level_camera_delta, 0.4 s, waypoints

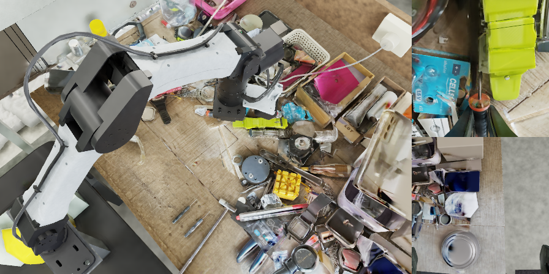R 300 446 -129, 31 89 33, 71 2 -71, 98. L 47 743 365, -1 100 0, -11 0 -99, 13. Camera 759, 0 92 38, 100 0 0

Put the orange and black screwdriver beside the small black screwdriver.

R500500500 L486454477500487500487
